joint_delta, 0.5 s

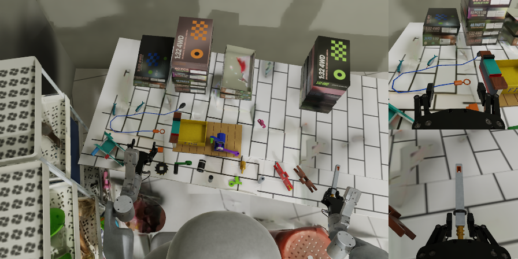R joints 66 96 -132 -113 87 -32 -32, 315 -493 18, 78 -27 -56, -33 -94 0, 24. L joints 22 8 -2 -121 -6 25 -8, 459 229 125, 96 -13 -27, -13 -99 0, 69. Camera 68 54 1236, 38 -1 -93, 2 -100 2

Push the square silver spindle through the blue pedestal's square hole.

R520564551451491586502479
